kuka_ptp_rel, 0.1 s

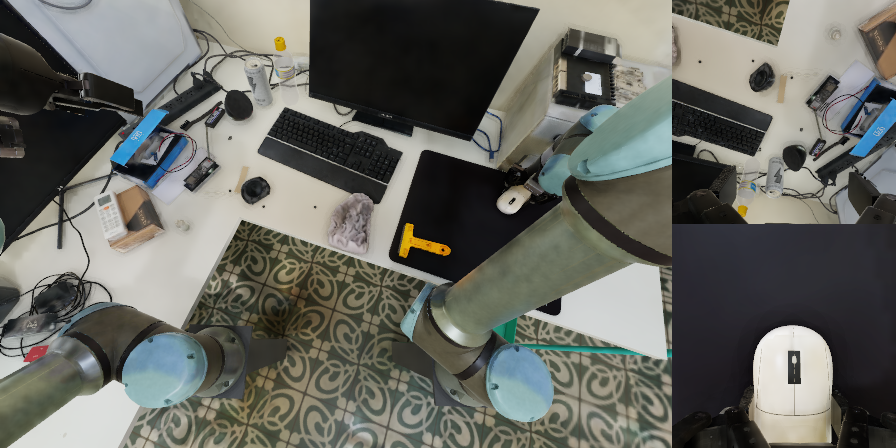R joints 50 -70 118 -139 -91 3, 473 -526 20, 0 0 -100, 67 74 0, 60. L joints 71 -128 111 -104 -83 -15, 372 355 447, 51 -3 -86, 3 100 -2, 88. Camera 60 1 763, 38 2 -92, 3 -100 -1

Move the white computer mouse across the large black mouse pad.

R: PTP_REL {A1 0.00, A2 -0.64, A3 -0.22, A4 0.92, A5 0.00, A6 0.03}
R: GRIP(20.6)
L: GRIP(87.6)
